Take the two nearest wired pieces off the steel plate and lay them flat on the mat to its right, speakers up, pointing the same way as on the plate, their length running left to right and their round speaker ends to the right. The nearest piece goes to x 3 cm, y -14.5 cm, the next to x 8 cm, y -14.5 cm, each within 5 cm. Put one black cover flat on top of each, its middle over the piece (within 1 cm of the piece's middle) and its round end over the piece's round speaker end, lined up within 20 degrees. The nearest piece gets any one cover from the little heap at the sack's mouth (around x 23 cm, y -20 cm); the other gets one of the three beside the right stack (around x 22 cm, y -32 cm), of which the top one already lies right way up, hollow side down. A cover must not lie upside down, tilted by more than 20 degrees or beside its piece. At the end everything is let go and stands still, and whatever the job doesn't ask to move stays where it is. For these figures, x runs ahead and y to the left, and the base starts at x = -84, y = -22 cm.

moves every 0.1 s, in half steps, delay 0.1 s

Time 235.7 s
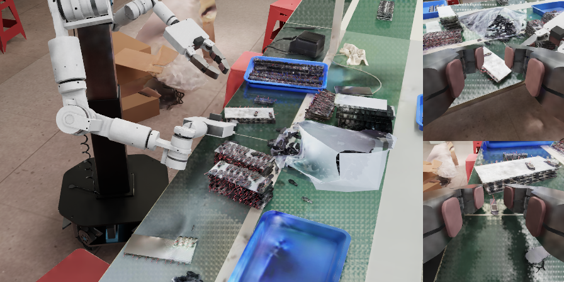C534 R513776693534545583592502461043e395720609 L508740730566546441432504427047e381731842 E500528

hold
hold
R508488501
R514480502502500498500
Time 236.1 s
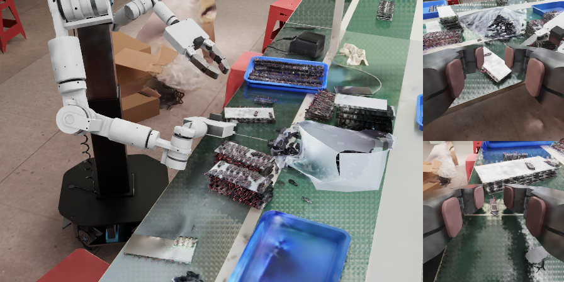C534 R513776693534545583592502461043e395720609 L508740730566546441432504427046e381731842 E500528

R516476504504500497500
R514476504506500499500
R516474504
R516474504504500499500
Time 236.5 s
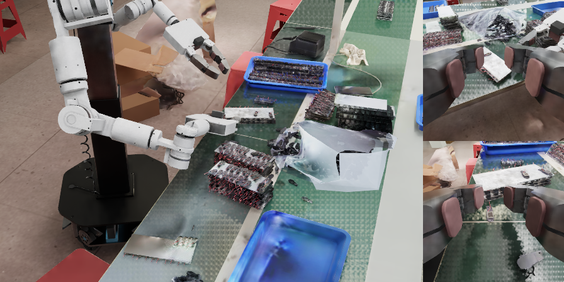C534 R515771693534543584592503461043e397720609 L508740730566546441432504427046e381731842 E500528

R514480502
R518486504504502497500
R523488509504502497500
R525490511506500499500
